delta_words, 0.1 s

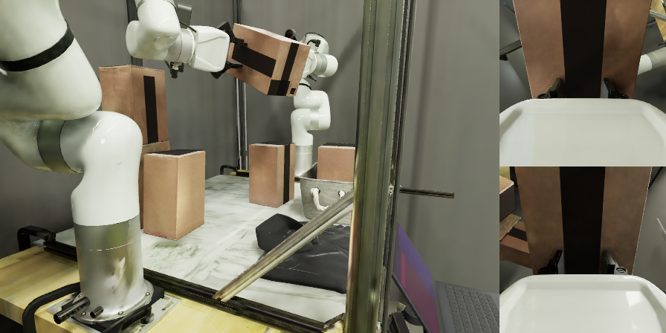R 69 -152 984, -76 0 -65, 24 -93 -29, 51. L -28 -152 903, 76 0 65, -24 93 29, 51. Camera 330, 0 19 98, 100 0 0

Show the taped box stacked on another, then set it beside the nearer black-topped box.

R left 1 tipaway 19 tipleft 16 close 1 L right 1 down 1 tipaway 19 tipleft 16 close 1
